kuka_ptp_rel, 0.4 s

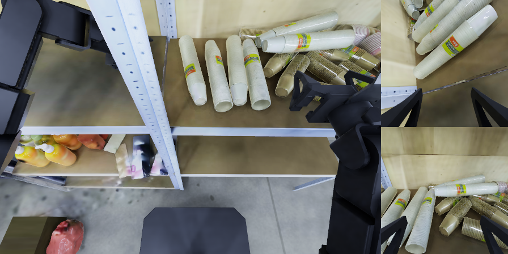R joints 9 8 -6 -138 -9 -1 44, 471 -242 162, 100 0 -9, 0 -100 1, 99. L joints 46 -34 -26 89 -4 -76 -3, 610 142 112, 33 -74 -59, -76 17 -63, 67. Torso joints 12. Base. Camera 217 23 406, 49 0 -87, 0 -100 0

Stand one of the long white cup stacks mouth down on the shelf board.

L: PTP_REL {A1 20.45, A2 3.08, A3 -28.82, A4 -6.43, A5 -20.91, A6 1.22, A7 25.37}
L: GRIP(68.3)
